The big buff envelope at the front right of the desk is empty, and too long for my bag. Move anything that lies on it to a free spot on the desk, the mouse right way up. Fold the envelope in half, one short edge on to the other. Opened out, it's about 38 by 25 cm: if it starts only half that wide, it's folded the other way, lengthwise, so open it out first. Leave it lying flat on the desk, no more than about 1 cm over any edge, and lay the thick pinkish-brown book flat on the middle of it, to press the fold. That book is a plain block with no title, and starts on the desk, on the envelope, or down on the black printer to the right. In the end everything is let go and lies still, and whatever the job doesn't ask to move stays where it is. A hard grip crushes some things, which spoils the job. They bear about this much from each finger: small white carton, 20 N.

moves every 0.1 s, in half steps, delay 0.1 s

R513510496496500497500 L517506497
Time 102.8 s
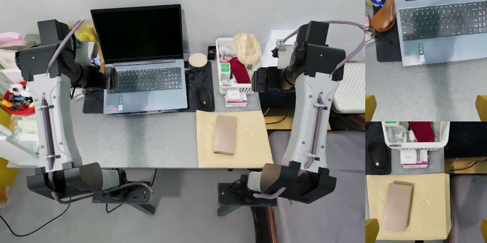C563 R567640355499590544600501499094 L431636358503587549600498497094

R528520491492500497500 L533512496498502500500
R547536484489500494500 L556516491496502499500
R562546482485500491500 L565514489498500500500
R564550481485498491500 L567512485
R568548483486496489500 L563514486500492502500
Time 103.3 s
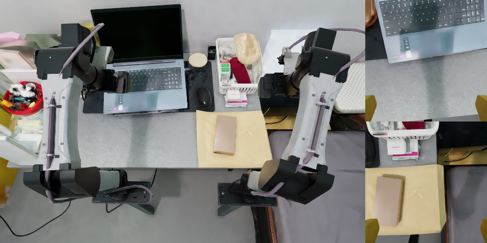C563 R576647351502593536600499495094 L443642357507590544599497490094

R570548484486496487500 L563516486500490502500
R574548484486494485500 L563518488499490504500
R557536487488494488500 L542510491502488502500
R557536487488494488500 L544510493502488502500
R563540486488496488500 L554516495502490502500
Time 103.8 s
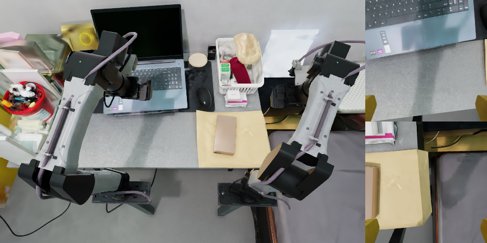C563 R587657348506596527600494496094 L457646354506591540599498489094

R572548482484498487500 L568524493499492504500
R562540484486498487500 L570528496495492503500
R549528488490496488500 L571530498495490503500
R540518491494496489500 L571530498497490504500
R529512495495498493500 L574528496499490504500
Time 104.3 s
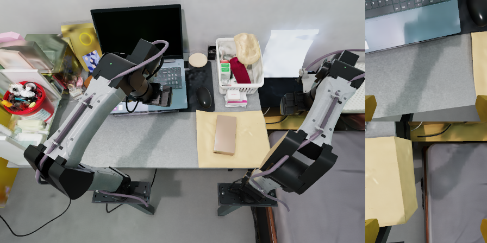C563 R598664345511597520599489497094 L474653351506593535599499486094

R519508497497498495500 L574528496499490504500
R512504500 L573526498500490502500
R510500500 L548512504502490500500
R510500500 L552506505504492499500
R510500500 L564502505505494497500
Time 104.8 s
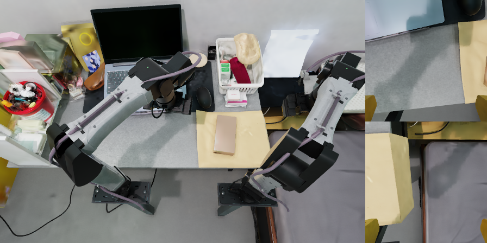C563 R599665345512597519599488498094 L486660348502595530599502487094

R508500501 L583508504505496497500
R504500501 L559502508505494497500
L560500506505494497500
L570500506505496497500
L587508503
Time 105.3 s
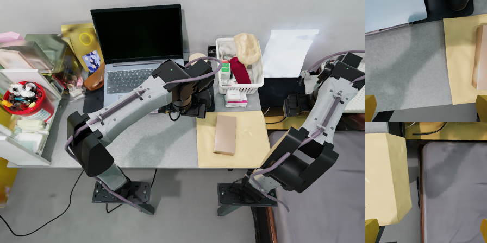C563 R600665345513597519599487498094 L502665346502596527599502486094

L562506505
L560504504503496496500
L570500506503496494500
L587508501
L563510499
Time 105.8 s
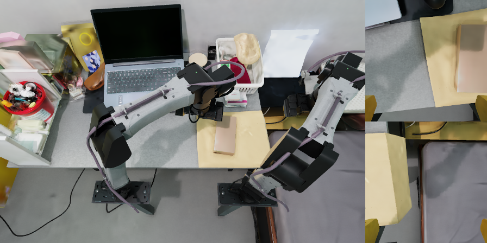C563 R600665345513597519599487498094 L515670345501597524599502485094

L563510497500498498500
L571506498499498496500
L590514495
L566514493498500498500
L560518492496498497500
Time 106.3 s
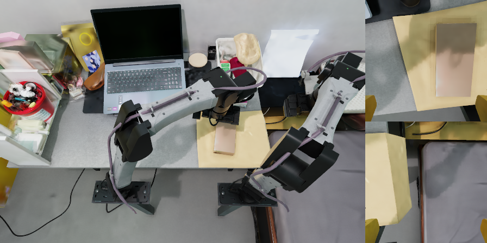C563 R600665345513597519599487498094 L527675344501597523599503483094

L558514494497498495500
L564516495497498495500
L550516490
L537520496
L527518498
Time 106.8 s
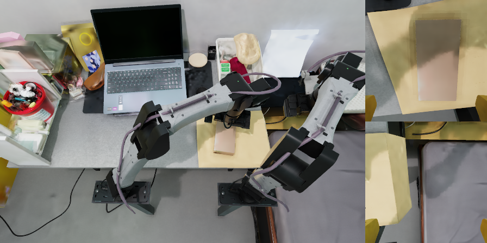C563 R600665345513597519599487498094 L535680343499598520599504484094

L524516502501500496500
L518522499
L518526499
L514520498
L511522496
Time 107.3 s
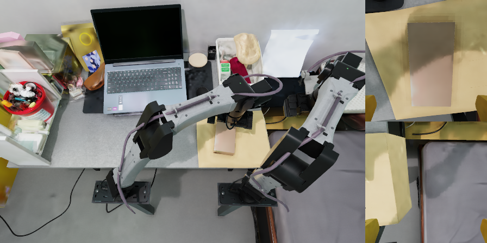C563 R600665345513597519599487498094 L537682344501598521599502484094

L511526498
L509530497498500500500
L507526497
L505520497
L507512497
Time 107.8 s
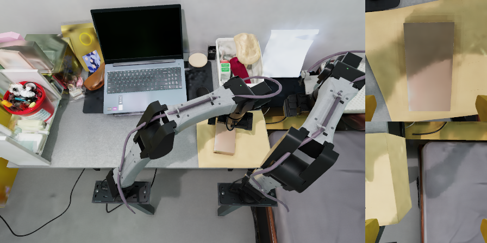C563 R600665345513597519599487498094 L538684344502598520599502484094

L504512499
L504512499
L504512499
L503510496
L503508496
L502504498
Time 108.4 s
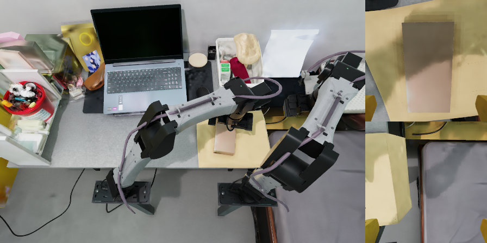C563 R600665345513597519599487498094 L538686344501598520599502484094

hold
hold
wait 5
L498512498
L495528495500500502500
L490552490
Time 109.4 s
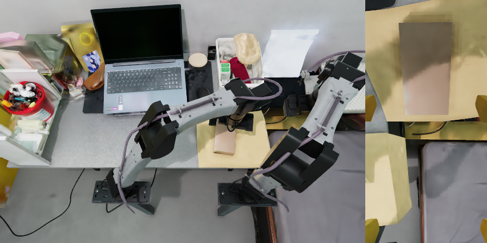C563 R600665345513597519599487498094 L539690344501598520599502484094

L490562490
L491564492
L491558494
L494544499
L494536501
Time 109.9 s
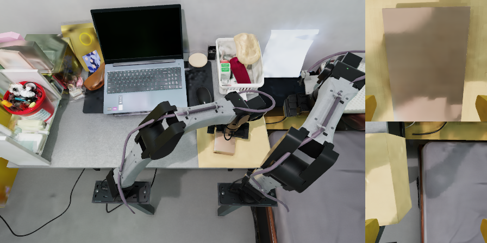C563 R600665345513597519599487498094 L538703343501598520599502484094

L492532509500498500500
L489532518
L487532518
L489530514
L492524509
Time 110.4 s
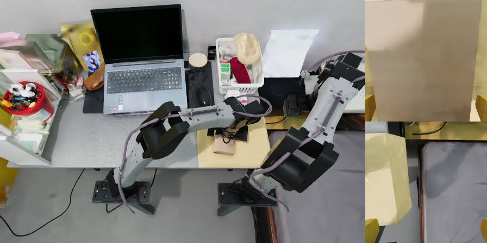C563 R600665345513597519599487498094 L539709344503598520599501484094

L497518506
L497512506
L497506506
L497500508500500500492
L497498508500500498492
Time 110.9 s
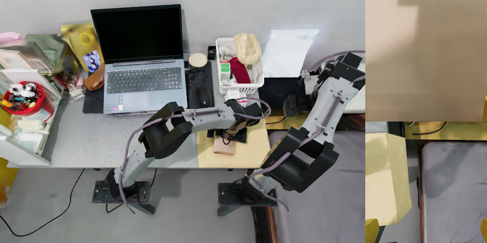C563 R600665345513597519599487498094 L539711344501598520599502484089

L497496508500500498484
L495498507500500500484
L495496505500500500484
L495496503500500500484
L495496503500500500492
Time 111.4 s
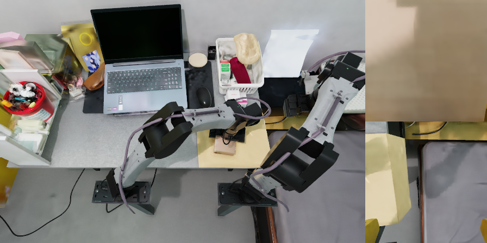C563 R600665345513597519599487498094 L539712344502598520599501484080

L495496503500500500492
L497488504500500500492
L499480504
L502458502
L504436501503500496490
L508412501503500494490
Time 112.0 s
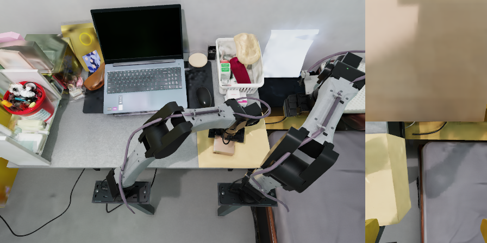C563 R600665345513597519599487498094 L536710342497599517598506484080

L516388501506500491490
L527394509509500485490
L536412514514500478490
L530428513512500480490
L525434510511500484490
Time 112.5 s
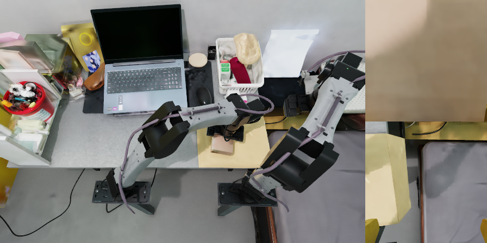C563 R600665345513597519599487498094 L535705342494599515598508484080

L525436510511500484490
L527436511511500484490
L523440510511502484490
L517456507508500489490
L508480503505500495490
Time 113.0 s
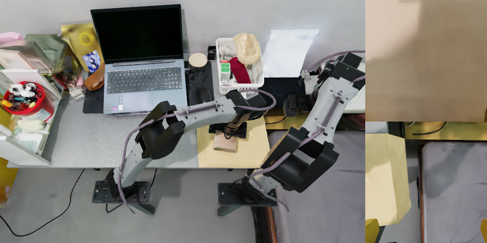C563 R600665345513597519599487498094 L538697343502598519599501484080

hold
L496512501
L496512501
L496512501
L496512499
L496512499
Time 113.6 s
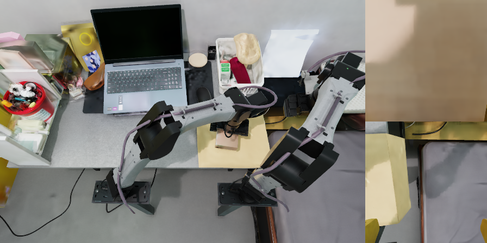C563 R600665345513597519599487498094 L539695343503598520599500484080

L496512499
L494512497
L494512497
L496510497
L498506498
L498506500
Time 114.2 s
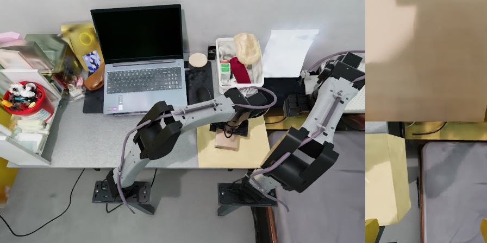C563 R600665345513597519599487498094 L538696343502598520599501484080

L498506500
L498506498
L500504500
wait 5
R484506499 L482502499
R465510500498500502500 L464502498499500504490
R440520498495500503491 L436498497
R416530492493502505491 L424476503
R411532489493504505495 L419454510506502491490
R411530487493508505492 L420446515506502489490
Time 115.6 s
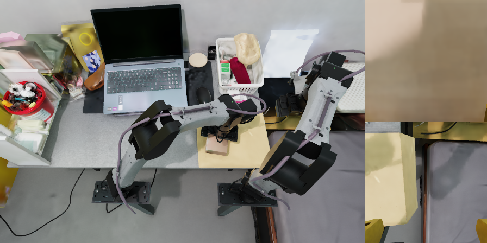C563 R588669346511598517599489502084 L525701342497598517599506486080

R413532487493510505492 L419454510506504491490
R411534485493510505500 L418466506503506492490
R434528485495510503500 L438472504503506494490
R436528483495510503493 L438474504501506492490
R430528484493510503493 L436474505503506492490
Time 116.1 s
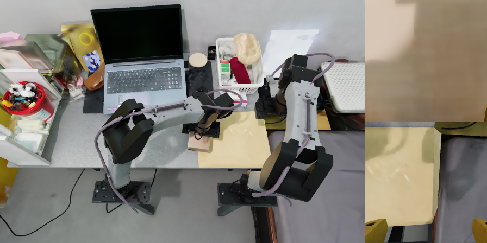C563 R572673346508599513600491502073 L509699343498598519599505486080

R416534484491510505500 L418474502501506492490
R436528485493510503500 L441474502501506492490
R438530483493512503492 L443476502501508492490
R434532483493510503492 L439480500501508492490
R420536482491510503500 L421482499499506494490
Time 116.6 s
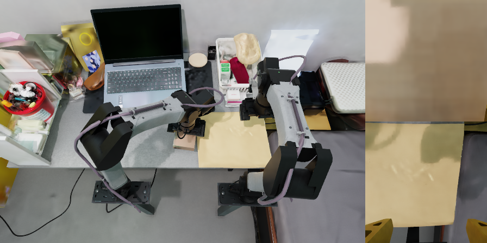C563 R559677346506599510600493503064 L496698344498598519599505486080

R440532484491510503500 L441480500501506492490
R440536484491512503493 L445482501501508492490
R434540483489510502493 L440486498501510492490
R420544482487508502500 L423486497499508492490
R440538482487510502500 L443486498501510492490
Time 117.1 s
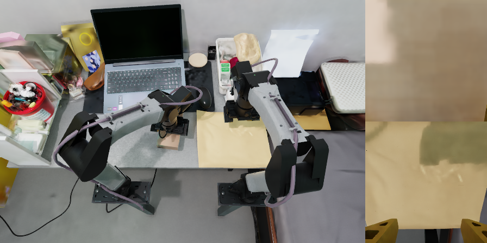C563 R544681346504600508600495503057 L480696344498598519599504488080

R442538482487510502492 L447486499501510492490
R434538483489510502492 L442490496499512494490
R418542484489508504500 L426490495499510494490
R438534483489508504500 L446490495501510494490
R438532483491510505493 L444490493501512494490
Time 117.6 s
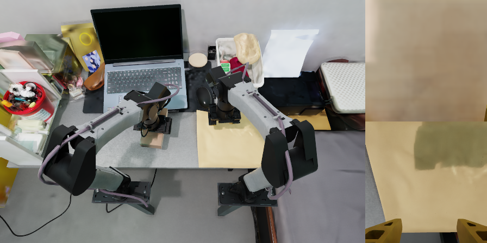C563 R530688345504600503600496502048 L464695345499598520599504489080

R431530486491508505493 L438492493499512494490
R419534488491506505500 L424492495499512494490
R439524492493508505500 L448492493499514494490
R450522495497508506500 L451494492499516494490
R456524497497508506500 L444494493501514492490
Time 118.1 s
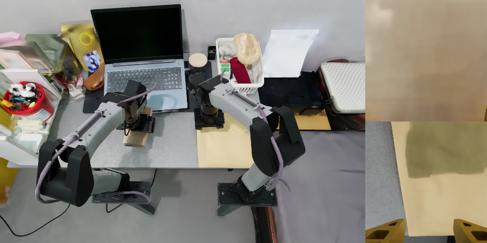C563 R519693344503600499600497500043 L451695346499598519599504489080

R454532494495504505500 L428494492501512494490
R465526492495504503500 L453492492501514494490
R477520492495504503500 L461494493501518492490
R487516492 L466494496502516490490
R489516492 L464494496503514492490
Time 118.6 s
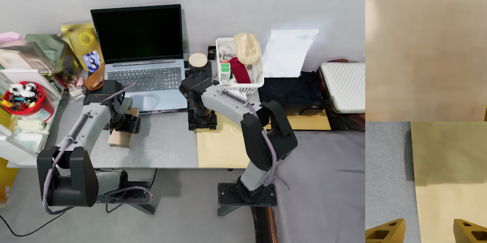C563 R514698345502600499600498499043 L435694345498598518599504489080

R492516488498502502500 L474492498503514492490
R494516487 L482492499504514490490
R497516483 L488492500504512490490
R499516480492500499500 L493492503504510490490
R502516478492500499500 L495492505504510490490
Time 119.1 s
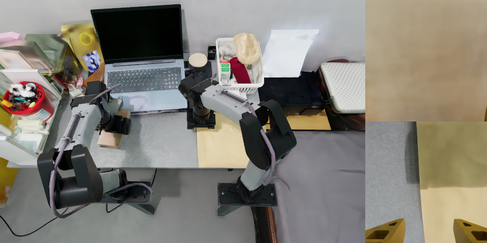C563 R513698346500600501600500498043 L429695344498598518599504487080

R502516478492500499500 L495492507504508490490
R502516478492500499500 L494490509504508490490
R502516478492500499500 L494488509506508491490
R501514482494500499500 L498486512506508491490
R500510488 L504486515508508491490
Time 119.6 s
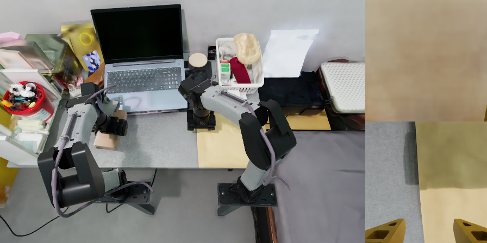C563 R513699344501600499600499498043 L426695343499599516599503486080

R499506494 L509486516508506491490
L509484518508506491490
L509484518508504491490
L509484518508504491490
L507484515507504493490
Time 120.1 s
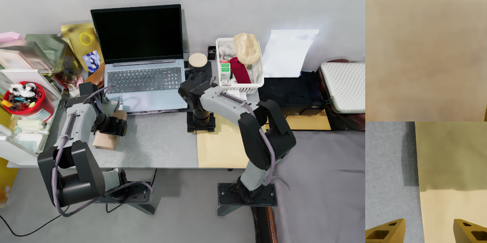C563 R513700344501600498600499498043 L426695344501598517599501485080

L507490509505502495490
L503494505
hold
hold
hold
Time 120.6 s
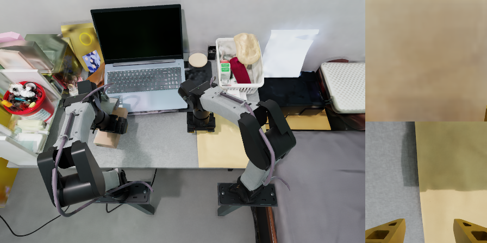C563 R513700344501600498600499498043 L427693345504598519599499484080

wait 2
R498512500
R496524499498500500500
R492544499496500497495
R490554498496500497495
R494540497
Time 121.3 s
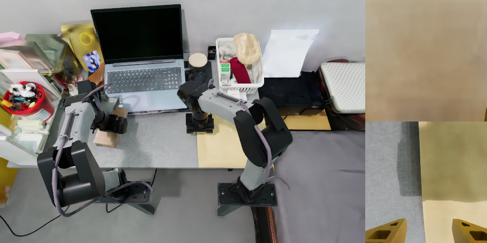C563 R511706344501600498600499499039 L427693345504598519599499484080

R498530498
R497524504502502502500
R498524502
R502520498
R502512498
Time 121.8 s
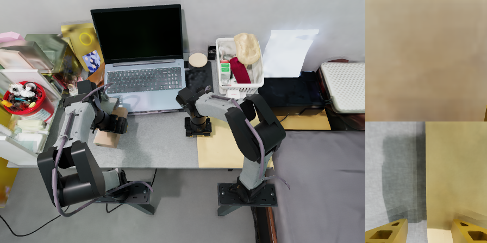C563 R511713344501600498600499498039 L427693345504598519599499484080

R500504500
hold
hold
R500502500500500500495
R500502500500500500495
R500504500500500500492
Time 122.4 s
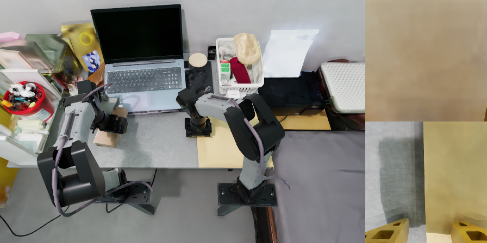C563 R511713344501600498600499498035 L427693345504598519599499484080

R500502500500500500492
R498502500500500502492
R494502499499500504492
R492502499497500504492
R490500500497500506492
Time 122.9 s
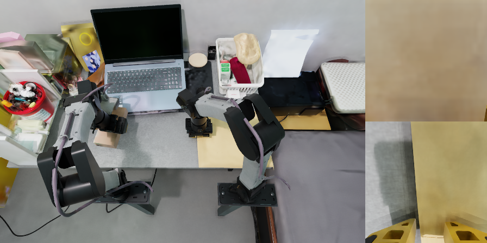C563 R513713344505600499600495498019 L427693345504598519599499484080

R488500500497500508492
R484500499496500510492
R486502500497500508493
R488502500497500508494
R490502500497500506495
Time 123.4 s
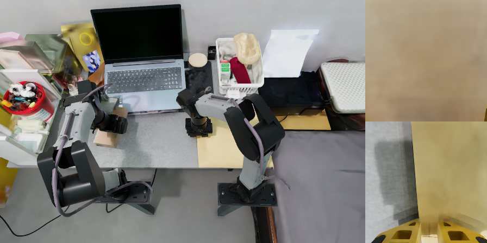C563 R512713344503600499600497498010 L427693345504598519599499484080

R490502498497500506495
R492502499499500504495
R492502499497500504495
R492502499497500504495
R492494501499500506506
R489486502
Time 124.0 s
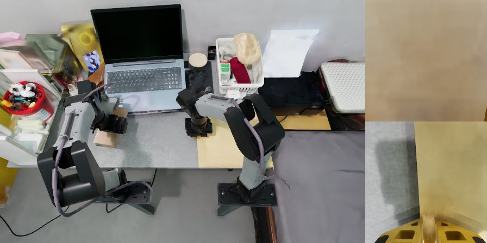C563 R512713344503600499600497498009 L427693345504598519599499484080

R494470501
R496454499
R493456503
R490458512505500507500
R488462520509500508500
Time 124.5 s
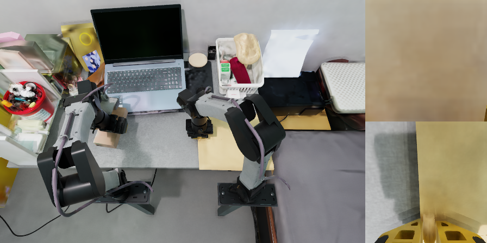C563 R513712342504600495600496498009 L427693345504598519599499484080

R488462520509500508500
R488464520509500508500
R488464520509500508500
R489470518507500507500
R492480513505498505500
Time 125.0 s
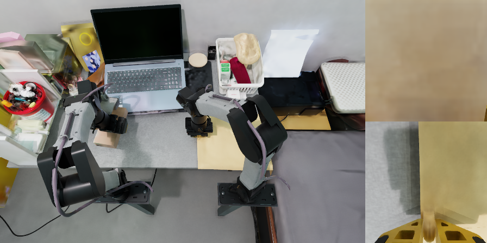C563 R512708343502600496600497498009 L427693345504598519599499484080

R492490509
R492492509
R495494507
R495494507
R495496505
